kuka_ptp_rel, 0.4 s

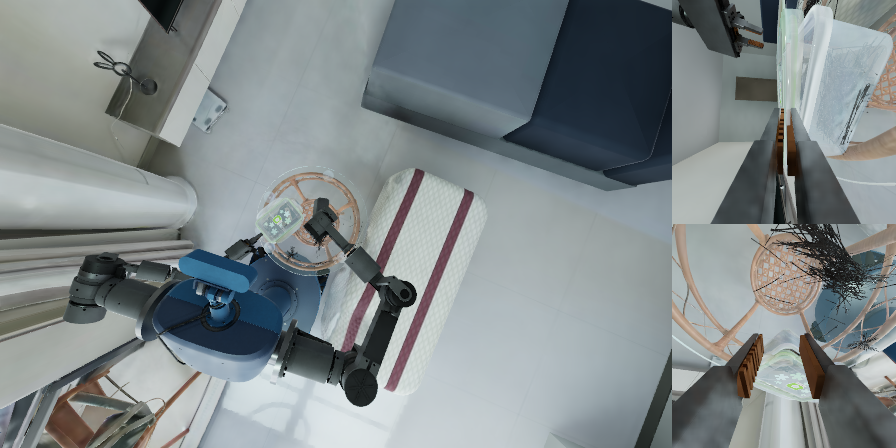R joints 32 82 -70 -93 -72 -42, 394 -103 127, -5 25 -97, -98 -21 0, 28. L joints 44 56 -96 -80 -58 146, 234 116 81, 83 -54 -13, -16 -1 -99, 2. Camera 359 -211 1168, 3 1 -100, 32 -95 0

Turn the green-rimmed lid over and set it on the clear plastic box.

R: GRIP(27.8)
L: PTP_REL {A1 0.08, A2 0.48, A3 0.80, A4 0.12, A5 -0.05, A6 1.35}
L: GRIP(0.0)
